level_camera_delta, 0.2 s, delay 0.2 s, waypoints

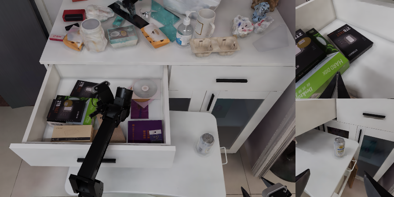R 384 866 239, -36 26 89, 93 0 38, 88. L -206 819 574, -61 50 62, 75 10 66, 0. Camera 1076, 0 81 59, 100 0 0

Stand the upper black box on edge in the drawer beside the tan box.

R500500500 L491535494493489497500
